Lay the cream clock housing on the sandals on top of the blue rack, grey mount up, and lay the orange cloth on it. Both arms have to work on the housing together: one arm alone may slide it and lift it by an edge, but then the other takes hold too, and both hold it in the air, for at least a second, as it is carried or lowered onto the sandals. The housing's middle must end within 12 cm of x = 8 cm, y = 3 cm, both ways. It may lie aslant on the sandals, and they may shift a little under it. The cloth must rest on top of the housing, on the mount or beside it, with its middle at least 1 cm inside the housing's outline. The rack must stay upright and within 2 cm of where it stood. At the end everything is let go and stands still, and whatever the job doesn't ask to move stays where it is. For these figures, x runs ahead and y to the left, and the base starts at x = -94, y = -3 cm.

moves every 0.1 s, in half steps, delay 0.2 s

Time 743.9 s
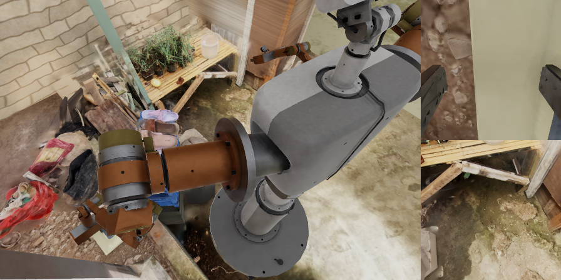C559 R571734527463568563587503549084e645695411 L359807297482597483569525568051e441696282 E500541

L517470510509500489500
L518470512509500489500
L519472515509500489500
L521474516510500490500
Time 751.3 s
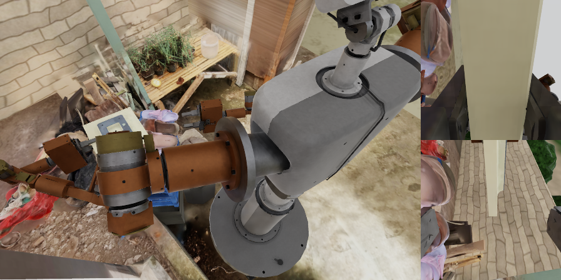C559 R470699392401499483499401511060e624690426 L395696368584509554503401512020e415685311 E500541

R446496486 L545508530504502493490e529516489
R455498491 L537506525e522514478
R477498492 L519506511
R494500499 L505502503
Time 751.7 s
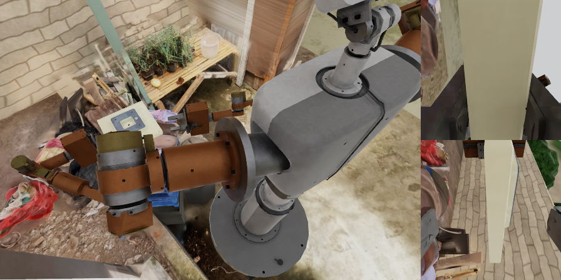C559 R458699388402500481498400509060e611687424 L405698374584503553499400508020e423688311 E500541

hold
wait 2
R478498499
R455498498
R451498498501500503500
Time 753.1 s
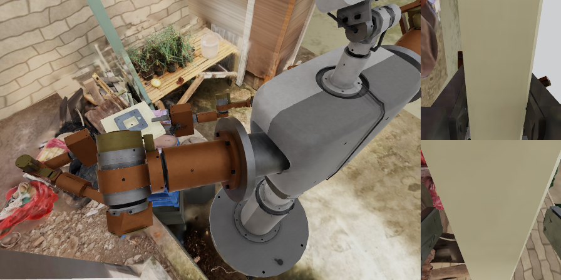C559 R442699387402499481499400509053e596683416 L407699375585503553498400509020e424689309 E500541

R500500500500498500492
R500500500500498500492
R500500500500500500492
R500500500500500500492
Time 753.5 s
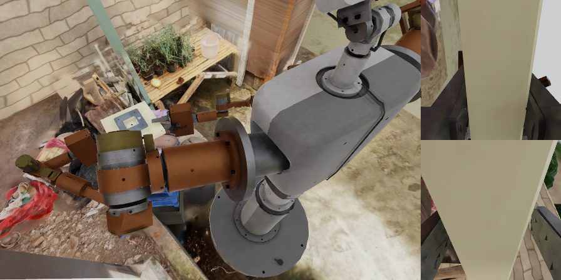C559 R442698387402499481499400509040e596683416 L407699375585503553498400509020e424689309 E500541

R501500498500500500492
R500500500500500500492
R500500500500500500492
R500502500500500500492
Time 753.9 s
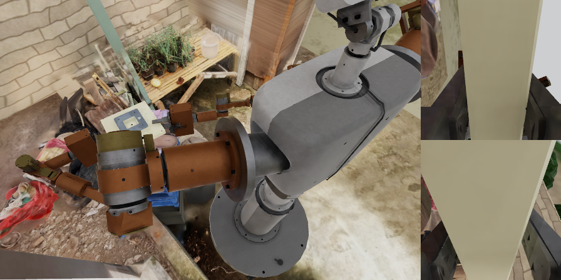C559 R442698387402499481499400509026e595682416 L407699375585503553498400509020e424689309 E500541

R500502500500500500492
R500500500500500500492
R500500500500500500495
R500500500500500500495
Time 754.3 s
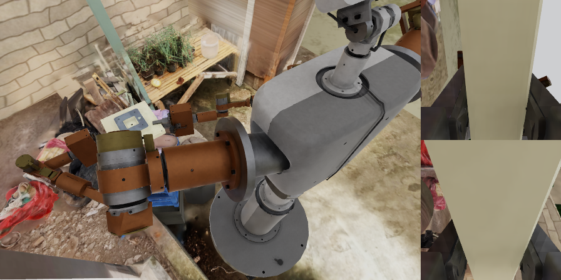C559 R442699387402499481499400509020e595682416 L407699376585503553498400508020e424689309 E500541

R501500498500500500506
hold
hold
hold
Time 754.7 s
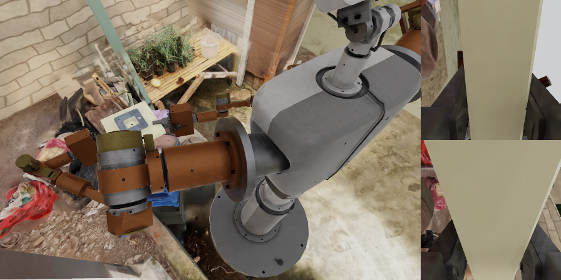C559 R442699387402499481499400509020e596683416 L407699376585503553498400509020e425689309 E500541

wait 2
R506504506 L507504504
R513508509497500501500 L513508509496500498490
R516512513494500499500 L516512513
R517516514495500497500 L519514515495500497490e509506487
R520516513494500499500 L520514513495500497490e509506484
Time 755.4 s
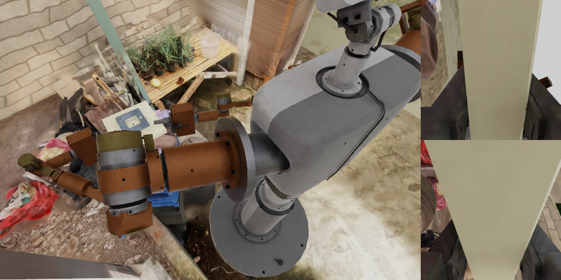C559 R444700388402499481499401510020e597683417 L409700377585504553498400510020e426690310 E500541

R520516513494500499500 L518514512494500499490
R518518512494500499500 L518516512
R517518514494500499500 L517518514495500497490
R517520511 L516520513494500499490
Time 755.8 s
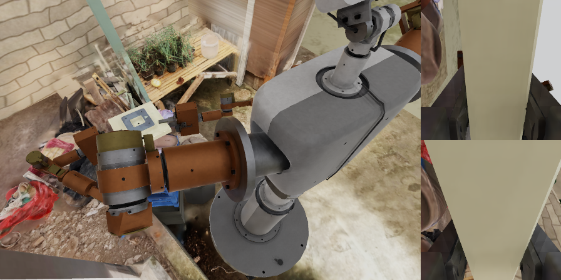C559 R448703391402499481498401514020e601685419 L413703380585505553497401514020e428691308 E500541

R515522510495500497500 L515520510494500499490
R511522509 L513522509
R510524508496500500500 L511524509496500498490
R508524507 L508522507
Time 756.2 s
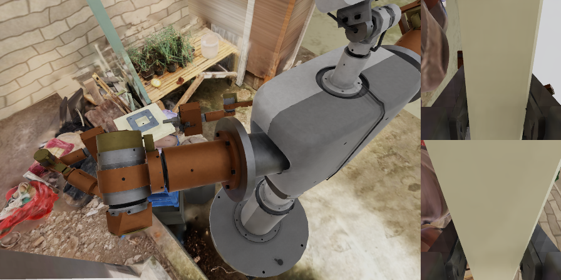C559 R451708394402500481497402518020e604686419 L416707382585506553496402518020e430691309 E500541

R506524506 L505522503
R503522504496500498500 L504520502498500499490
R502520501 L504518502
R500514500 L501516503498500499490
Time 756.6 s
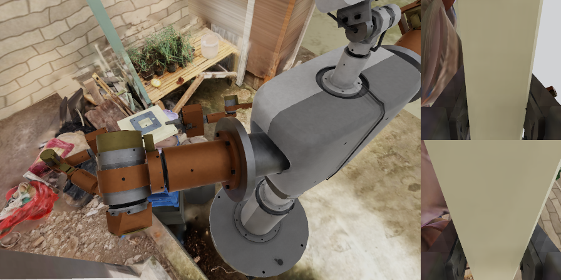C559 R453713395402500481496402519020e605687417 L418712384585506553496402519020e430691309 E500541

R502514501 L499514502
R500512500 L500512500
R500512500497500501500 L500510500498500499490
R499506502 L500504500
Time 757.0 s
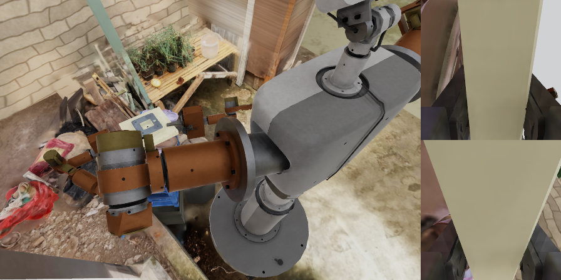C559 R453716395402500481496402520020e604687415 L418716384585507553495402520019e429691309 E500541

hold
hold
hold
hold
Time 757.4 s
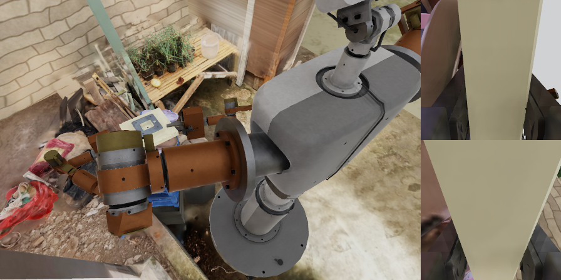C559 R453717395402500481496402521020e604687414 L418717384585507553495402520019e429691309 E500541

R500500500498500499521 L500500500498500499521
R500500500500500500521 L500500500500500500521
R500502500500500500506 L498500499503500504514
hold
hold
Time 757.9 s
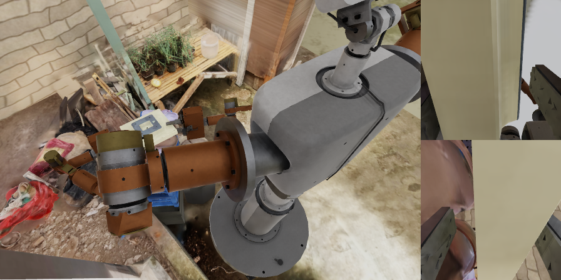C559 R453717395402499481496402522040e604687414 L418716384585506553493403522040e429691309 E500541

hold
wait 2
R525498505 L482498488
R550498509 L461496476
R582500520500502500500 L434486461500500504500
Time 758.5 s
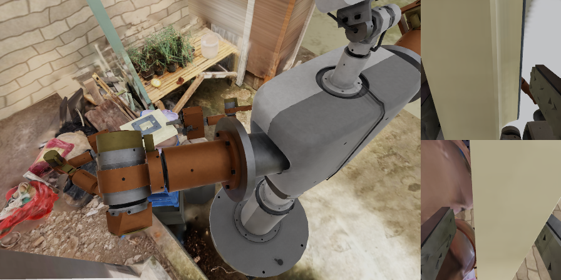C559 R453716395402499481497403522040e606688415 L417716384585507553494403522040e428691309 E500541

R606500524498504499500 L417476447500498509500
R614508542487516499500 L438454463499496527500
R615514561476526498500 L465438481496494544500
R615514561471530498500 L483436489496496548500
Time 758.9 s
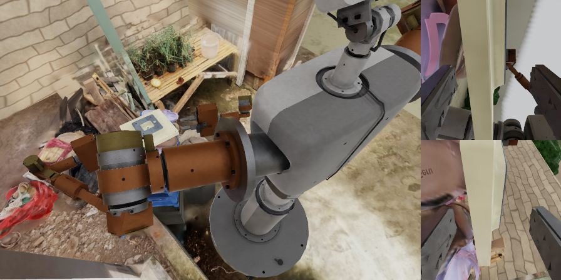C559 R471715400401498484498403524040e624692418 L403712375583513554501402522040e419688305 E500541

R614514563469532499500 L490438494496496548500
R614518566469534499500 L487444502497494546500
R614516563469534499500 L482450508497494546500
R615516562469534499540 L475460516494496547540e491494516
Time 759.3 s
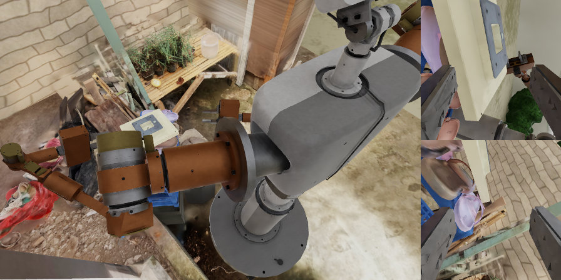C559 R495717413400498507505411545040e649697405 L399698373571542556534409525040e421689302 E500541

R615518562469532499540 L470468525494496547540e487490520
R614520559469532499523 L464474535497494546524
R615522557469534499500 L460484539497494546500
R619528550469534499500 L457490545496496548500
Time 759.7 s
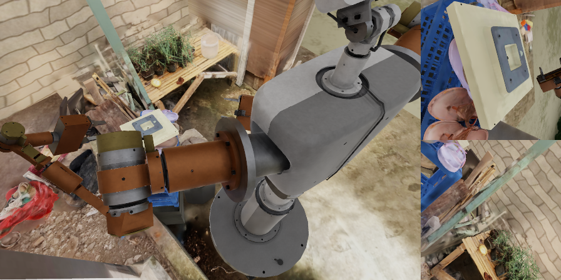C559 R516720425404502528516422560080e666696389 L395691376553564556559425530080e420688303 E500541

R619530546469534499500 L454496550496496548500
R619534541466534499500 L452498549495496545500
R620536539466534499500 L454498550496496544500
R618540534469534499500 L459496546496496539500
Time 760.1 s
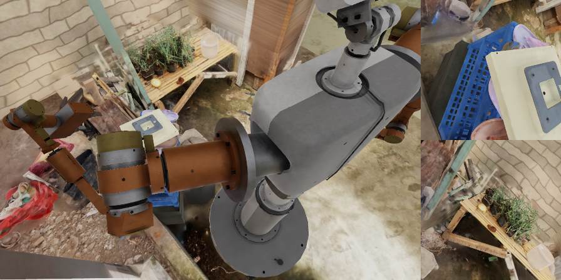C559 R541725438414512550533437570083e678690370 L385689386525579556580451535083e417686306 E500541

R619544529469534499500 L461498540496496537500
R619548525469534499500 L464498535497496535500
R620550523469534499500 L470498534499498531500e508500514
R617554517468534500500 L473498528497498526500e508500514
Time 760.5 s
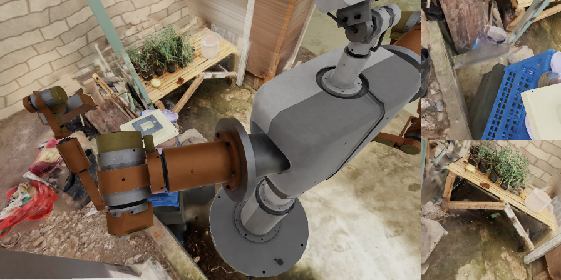C559 R570734447432529567554457573083e684682353 L375688397494584553590481540083e415684308 E500541

R617556512469534499500 L476498526497498521500
R613558510469532499500 L488498514499500513500
R616558510470534500500
R614558509470534500500
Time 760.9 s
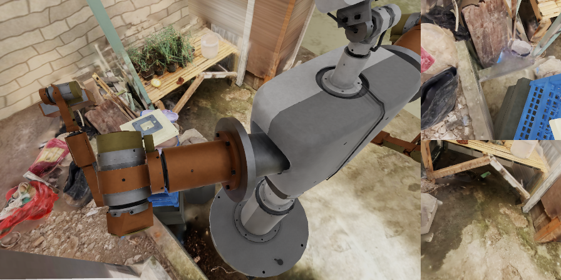C559 R595746451450546573571474565083e684676342 L369688402478583552591498541083e416684310 E500541

R616558510469532499500
R614558509469532499500
R613556510470532500500
R610556508470532500500
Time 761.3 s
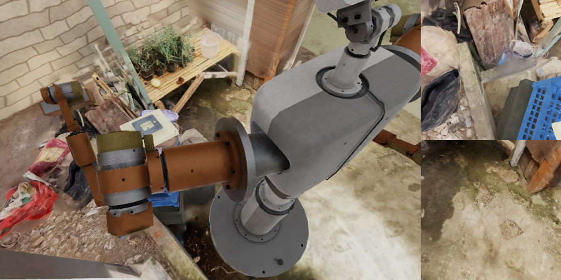C559 R620759453469563571586487549083e682674338 L369687403477582552591499541083e416684310 E500541

R607554509470532500500
R601550508473528499500
R591546509477526501500e516514537
R580540508479524500500e520512538
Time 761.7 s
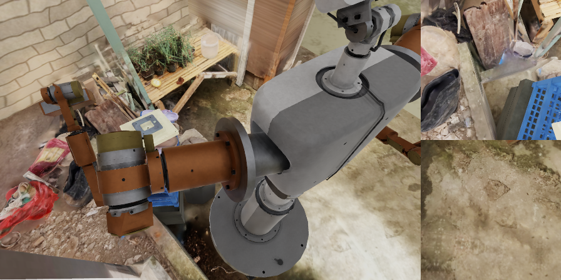C559 R642770454484577561595495532083e681675339 L369688403477582552591499541083e416684310 E500541

R574536507480520498500
R564530508484518500500
R556528506484516500500
R530516503491508500500
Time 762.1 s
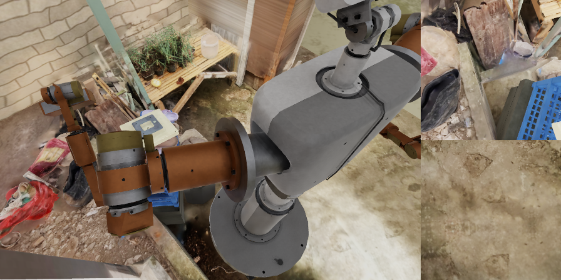C559 R661780456494587548599499513083e684678347 L369688403477582552591499541083e416684310 E500541

R506502501
hold
hold
hold
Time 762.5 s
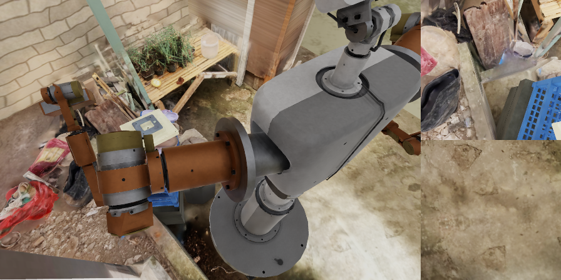C559 R667783457497590544600500507083e685680351 L369688403477582552591499541083e416684310 E500541

B501497505
B501493511
B502490516
B503487519
B503485520
B503485521
B502484521
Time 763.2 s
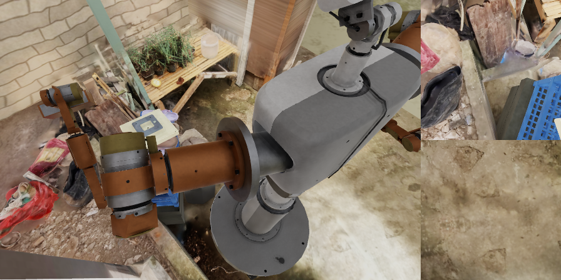C559 R666783460496590543600500509083e685680355 L368688399476582551590499543083e418684308 E500541

B502485521
B502485521
B502485521
B502484520
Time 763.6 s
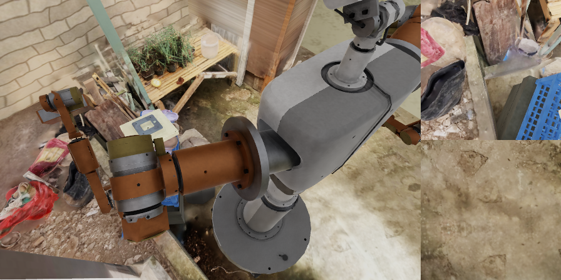C559 R663783467495590543599500513083e687680362 L368688394474582550588499547083e421684305 E500541

B502484520
B502484520
B502484521
B502485521
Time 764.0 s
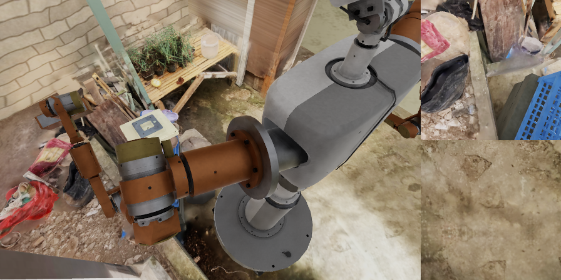C559 R660783472493590543599500517083e688680368 L368688389472582549587499550083e424684302 E500541

B502485521
B502485521
B502485521
B503484521
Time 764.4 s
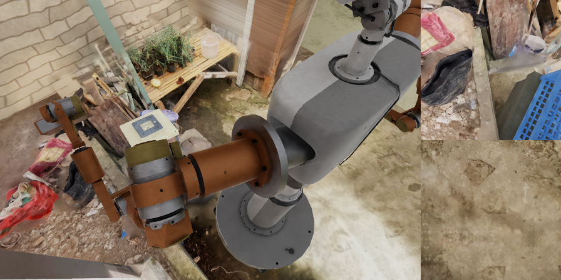C559 R657783479491590543598500521083e689680376 L369688383470582548585499553083e429684298 E500541

B503484521
B502484521
B502485521
B502485521
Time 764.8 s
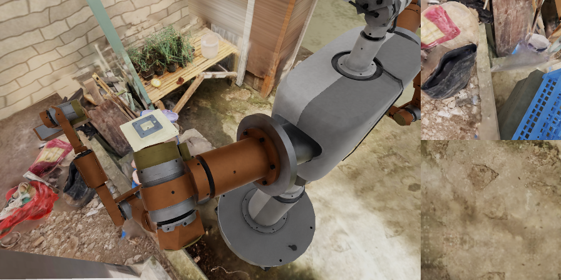C559 R653783485490590542597500525083e689680384 L369688378468582547582499557083e432684296 E500541

B502485521
B502485521
B502485521
B502485521
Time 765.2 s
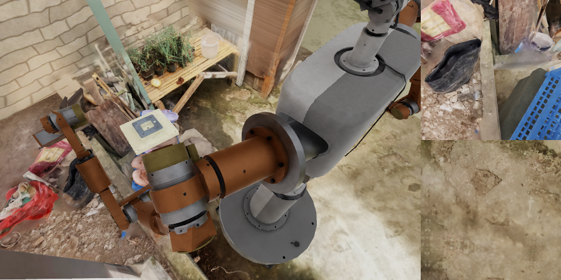C559 R650783490488590542596500528083e689680390 L370688373467582546580499560083e436684293 E500541

B502484521
B502484521
B502484521
B502485520
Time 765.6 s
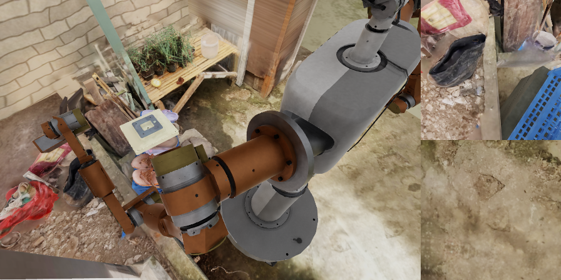C559 R646783495486590541595500532083e689680397 L371688368465582544578499563083e440684290 E500541

B502485521
B502485521
B502485521
B502485521
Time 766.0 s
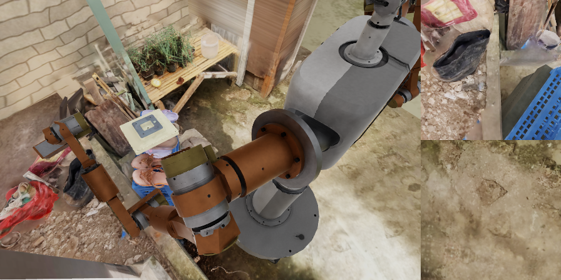C559 R641783502485590541593500536083e689680405 L372688362463582543575499566083e444684288 E500541

B502485521
B502485521
B501485521
B501484521
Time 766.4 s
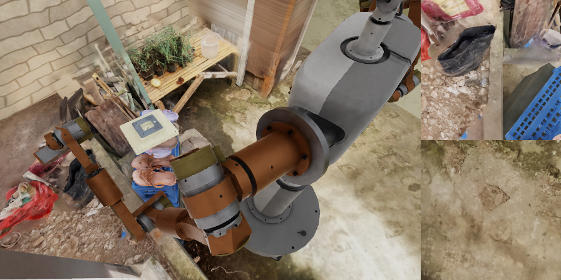C559 R637783507483590540592500540083e688680413 L373688357461582541572499569083e449684285 E500541

B501484521
B502484520
B502485520
B502485521
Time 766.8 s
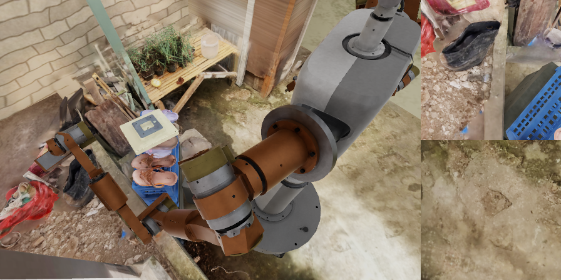C559 R632783512481590539590500543083e688680420 L375688351460582540570499572083e453684283 E500541

B502485521
B502485521
B502485521
B501485521
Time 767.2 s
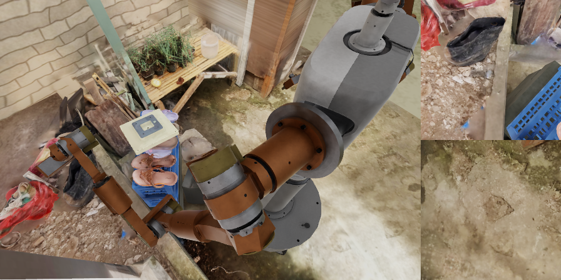C559 R628783517480590539588500547083e686680427 L376688346458582538567499574083e457684281 E500541

B501485521
B501485521
B502485521
B502485521
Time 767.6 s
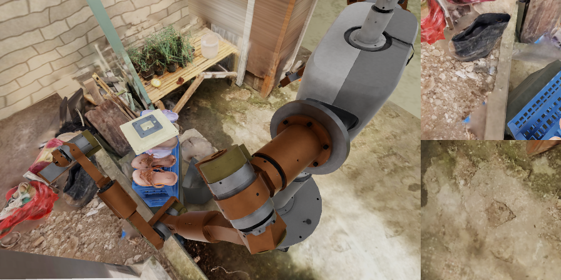C559 R623783521479590538587500550083e685680433 L378688342457582537564499577083e461684280 E500541

B502485521
B502485521
B502485521
B502485521
